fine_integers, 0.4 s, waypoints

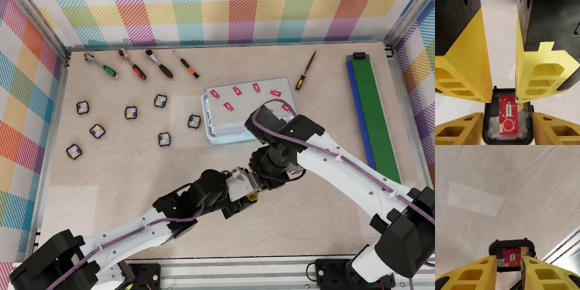R 226 -59 128, -15 24 -96, -92 -38 5, 18. L 212 -34 116, 33 -79 -52, -92 -39 0, 37. Camera 28 38 902, 36 1 -93, -2 -100 -2
22601,-5860,12812,-24827,16763,3980,1825,21165,-3413,11570,19598,-12971,10933,3673

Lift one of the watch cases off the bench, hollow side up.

21894,-5454,13364,-24955,16710,5111,380,21165,-3413,11569,19671,-12872,10951,0
